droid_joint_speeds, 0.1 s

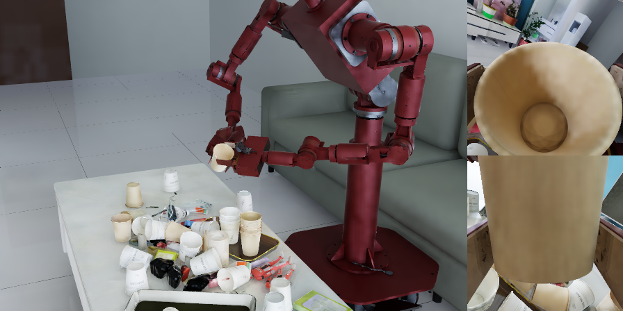R joints -22 71 2 -67 57 -31 -41, 389 -32 267, 58 81 -10, 76 -50 41, 56. L joints 53 99 -47 -78 -15 -6 -5, 384 13 321, 74 -68 -4, -58 -66 48, 73. Camera 964 1673 955, -33 -88 -34, -94 35 0

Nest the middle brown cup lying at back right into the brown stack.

[0.00, 0.00, 0.00, 0.00, 0.00, 0.00, 0.00, 0.27, -0.01, -0.04, 0.03, 0.07, -0.04, -0.10, -0.03, 0.08]
